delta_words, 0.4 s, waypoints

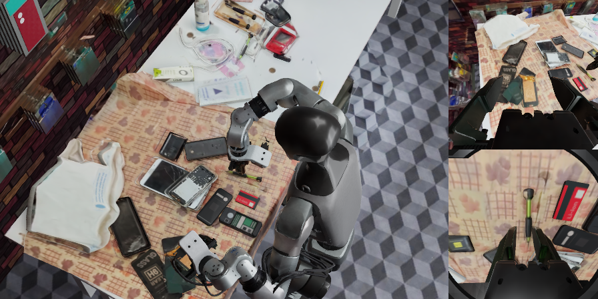R 53 1649 906, 12 99 -2, -32 2 -95, 24. L -95 1508 596, -52 58 62, 74 -6 67, 82. Camera 1684, 0 86 51, 100 0 0

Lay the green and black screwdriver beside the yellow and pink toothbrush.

R left 10 up 4 near 7 ccw 2 tipleft 2 L right 0
